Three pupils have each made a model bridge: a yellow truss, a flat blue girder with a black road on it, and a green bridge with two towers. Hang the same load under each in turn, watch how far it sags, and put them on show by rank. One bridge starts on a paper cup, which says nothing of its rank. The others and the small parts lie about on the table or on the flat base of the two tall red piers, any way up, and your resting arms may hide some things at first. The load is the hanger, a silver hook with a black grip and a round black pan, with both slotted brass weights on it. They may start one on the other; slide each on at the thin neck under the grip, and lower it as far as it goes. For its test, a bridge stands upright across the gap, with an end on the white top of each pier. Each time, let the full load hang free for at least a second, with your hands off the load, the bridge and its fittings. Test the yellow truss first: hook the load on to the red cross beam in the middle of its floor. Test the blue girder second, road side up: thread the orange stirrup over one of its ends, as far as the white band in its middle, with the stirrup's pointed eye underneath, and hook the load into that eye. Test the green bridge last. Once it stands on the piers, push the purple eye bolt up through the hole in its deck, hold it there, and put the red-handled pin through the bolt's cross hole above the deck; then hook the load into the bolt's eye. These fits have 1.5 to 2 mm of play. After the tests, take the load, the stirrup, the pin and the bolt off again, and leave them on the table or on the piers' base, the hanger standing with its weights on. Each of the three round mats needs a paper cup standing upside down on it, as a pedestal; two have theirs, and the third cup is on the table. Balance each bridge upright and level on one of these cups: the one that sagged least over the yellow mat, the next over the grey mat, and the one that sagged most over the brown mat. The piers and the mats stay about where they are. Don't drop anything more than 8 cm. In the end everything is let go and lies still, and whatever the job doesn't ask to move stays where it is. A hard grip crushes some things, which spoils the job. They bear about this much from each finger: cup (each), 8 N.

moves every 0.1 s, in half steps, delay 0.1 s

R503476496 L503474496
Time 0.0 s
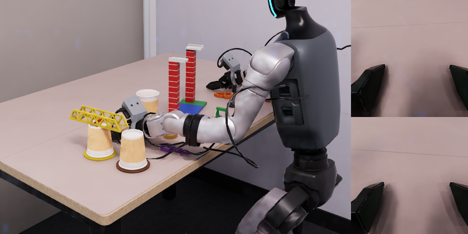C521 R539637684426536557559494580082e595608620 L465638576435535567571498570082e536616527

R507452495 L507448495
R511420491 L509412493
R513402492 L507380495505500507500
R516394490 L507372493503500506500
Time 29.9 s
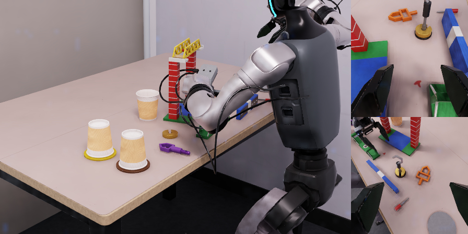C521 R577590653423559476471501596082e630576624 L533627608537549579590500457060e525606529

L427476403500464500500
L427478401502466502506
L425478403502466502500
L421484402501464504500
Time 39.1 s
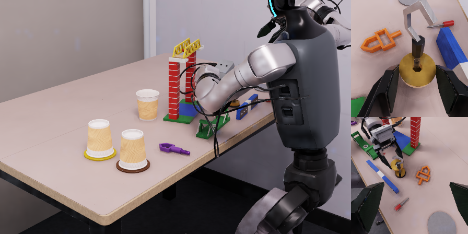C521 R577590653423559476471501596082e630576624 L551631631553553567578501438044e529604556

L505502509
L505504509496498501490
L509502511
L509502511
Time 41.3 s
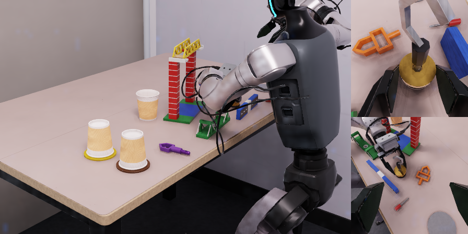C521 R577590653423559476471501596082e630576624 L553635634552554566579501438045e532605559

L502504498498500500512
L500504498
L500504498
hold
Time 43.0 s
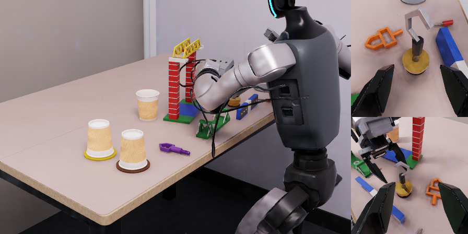C521 R567608643408535482482501598053e634597613 L549628629550556566579501439058e527603555

R460564454499504522491 L437452429506466499500
R469550463500502516500 L432452420508464499500
R483526477501498508500 L429448413510462499500
R492512485 L429446415512464500500
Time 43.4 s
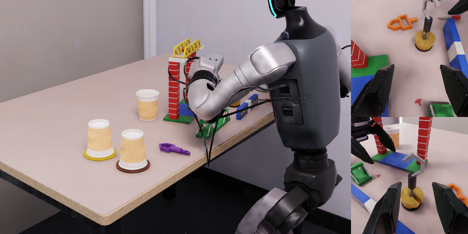C521 R559620635403518487487500599038e630608603 L537622615535555576590501457058e523605540

R495504489 L429444413514464500500
R495502491 L425444413514462500500
R497502492 L417444412514460502500
R497502492 L417442412514460502500
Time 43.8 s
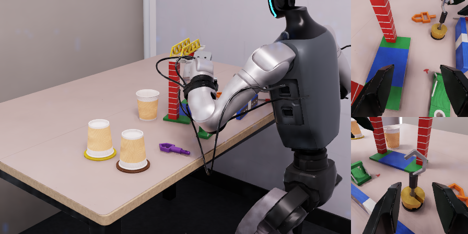C521 R559621635402518487487500599038e629609602 L524615600517551584598503478058e525605524

R497500492 L421440412516462502500
R499500494 L421440412516462502500
L417442412516460502500
L415442411516460500500
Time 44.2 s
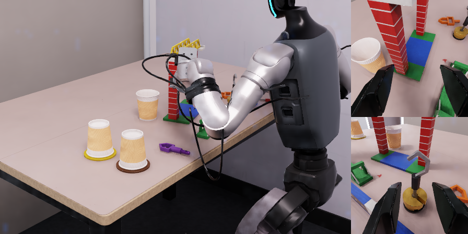C521 R558621634403517486486499599038e629609602 L512608586499546589600503499058e529604512

L419452418516464500500
L422460422516466498500
L438472439512474500500
L448480450510480501500
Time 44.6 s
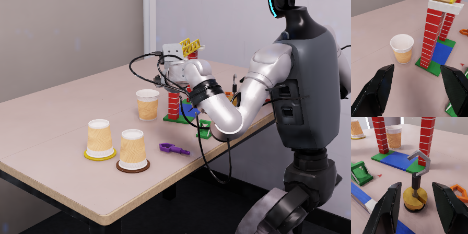C521 R558621634403517486486500599038e629609602 L499600571479537591597500522058e534603505

L470490470504488503500
L482496483502492502500
L493498491
L495500493
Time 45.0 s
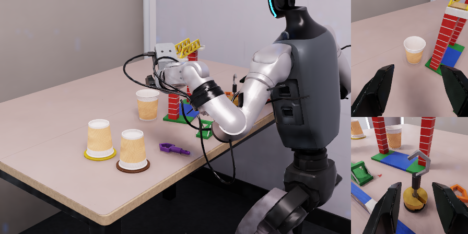C521 R558621634403517486486500599038e629609602 L494598567474534590596500528058e535602504

L497500494
L497502494
L497502495
hold
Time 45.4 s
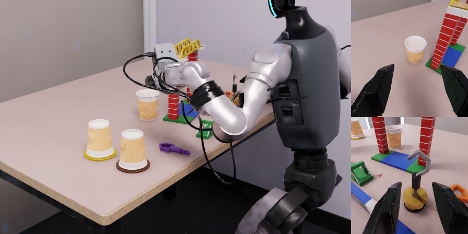C521 R558621634403517486486500599038e629609602 L494598566473534590596499529058e536602504

hold
hold
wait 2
R484508500
R472516498
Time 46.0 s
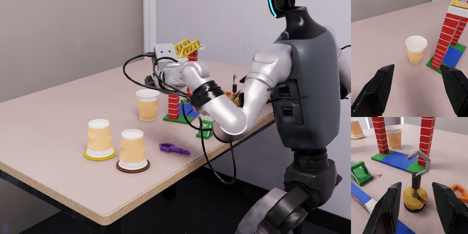C521 R558621634403517486486500599038e629609602 L494598566472534590596500529058e536602503

R472518498498498500500
R478518497
R480514497
R480512497
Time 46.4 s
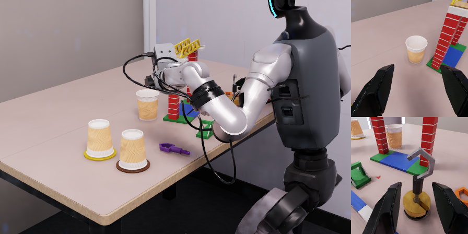C521 R554624633403517485485501599038e626611603 L494598566472534590596500530058e536602503

R484510498
R486508498
R484508500
R482508499
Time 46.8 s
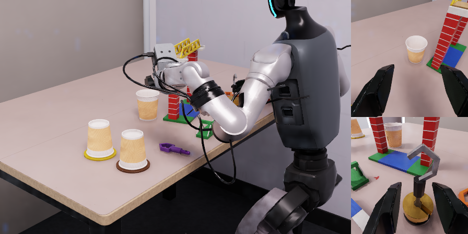C521 R551626633403517485485501599038e624612603 L493598566472534590596500530058e536602503

R486506498
R492504499502498500462
R496500499502498500462
R496500499502500500476
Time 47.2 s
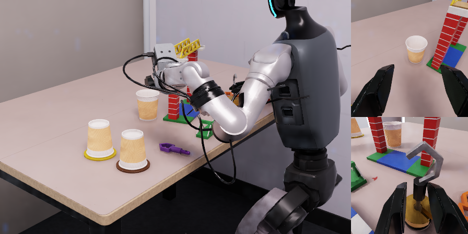C521 R550627633403517485485501599019e623612604 L493598566472534590596500530058e536602503

R496500499502500500488
R496500499502498500488
R498500498500498500488
hold
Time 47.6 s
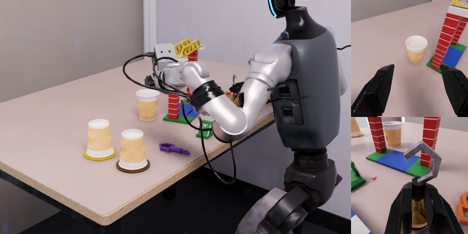C521 R549627633403517485485500599012e623612604 L493598566472534590596500530058e536602503

hold
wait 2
R498484500
R496468499
R477454493500508500490
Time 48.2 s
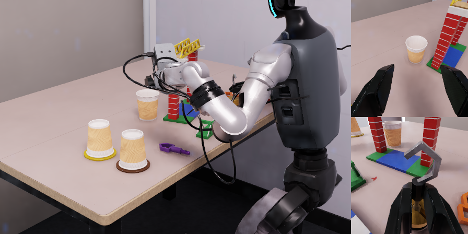C521 R549626632403519484484501599012e623612604 L493598566472534590596500530058e536602503

R455442490500516502490
R422446481500522502490
R395454473498526502490
R382458463498528502490
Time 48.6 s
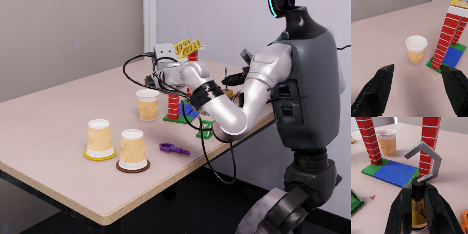C521 R543620631402520492492502600012e622612605 L493598566472534590596500530058e536602503

R384466460498530498490
R394470461500528498490
R403470468502530500490
R430474482506524501490
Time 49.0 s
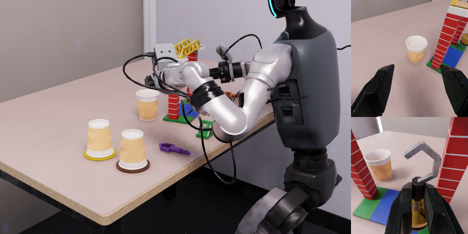C521 R520612625403520511512504599012e603617604 L493598566472534590596500530058e536602503

R448478493506520503490
R473486502506512501490
R484486498504504503490
R491484495
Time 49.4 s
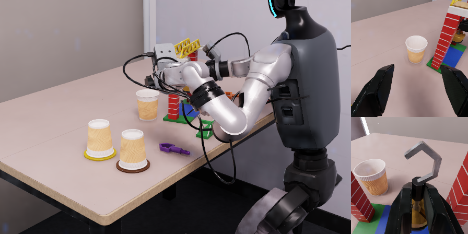C521 R512611624405521522523503597012e593618602 L493598566472534590596500530058e536602503

R493484495503498505490
R493482495503498506490
R493482495503498506490
R493484495503498506490
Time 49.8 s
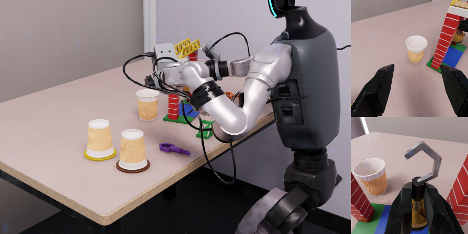C521 R512611624405521522523502597012e593618602 L493598566472534590596500530058e536602503

R494490497
R498494498
hold
hold
